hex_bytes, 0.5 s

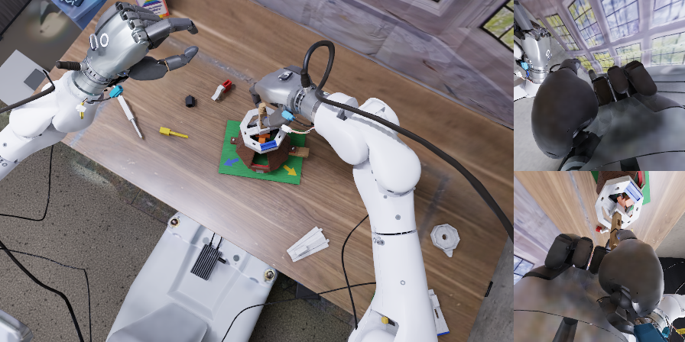R 12 667 284, -16 99 -4, 28 1 -96, 14, tips -33 -154 234, -32 -176 236, -13 -152 139, 9 -147 136, 26 -157 126. L -108 489 341, 90 26 36, 12 -92 37, 24, tips -35 142 237, -34 174 236, -12 143 142, 9 141 144, 23 151 131. Camera 956, 0 97 23, 100 0 0

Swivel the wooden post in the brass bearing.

7FF8068007707FD512FFF800800800800800800800800800800800800800800800800800800800800800C2F800800800800800800800800800800800800800800800
